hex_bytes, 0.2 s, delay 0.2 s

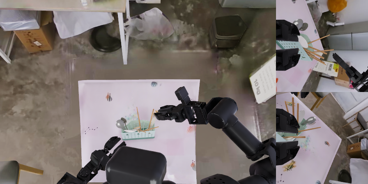R 92 1101 429, -69 66 28, 61 33 72, 20. L -101 1151 291, 60 34 72, 77 0 -64, 18. Camera 1359, -1 90 44, 100 1 0

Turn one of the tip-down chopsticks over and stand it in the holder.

8027FD8727E4815811BEA800800800800800800C39
